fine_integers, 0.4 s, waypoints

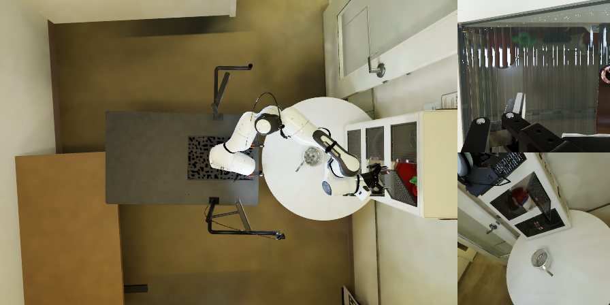R 765 -68 667, 96 13 -23, -13 99 3, 89. Camera -9 73 2016, -1 -2 -100, 100 1 -1
76476,-6764,66748,-943,18051,1185,8920

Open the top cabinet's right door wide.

72136,-11348,67105,-1389,17928,1068,8920
